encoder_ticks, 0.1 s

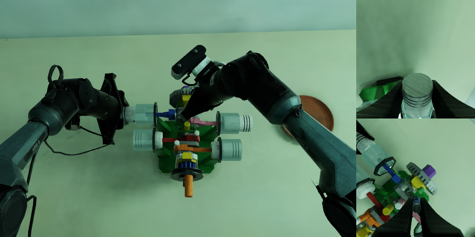R joints 33 111 -95 7 56 -14, 392 -32 196, 30 30 -90, 70 -72 0, 10. L joints -15 107 -72 -16 42 -92, 394 152 120, 27 -27 -92, 96 -2 29, 40. Camera 18 12 855, 44 0 -90, -2 -100 -1
2424,3310,964,2123,2690,1885,10,1883,3260,1228,1863,2531,1004,40

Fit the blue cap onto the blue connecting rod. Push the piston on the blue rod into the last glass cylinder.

2424,3310,964,2123,2690,1885,0,1880,3263,1224,1858,2535,1014,0
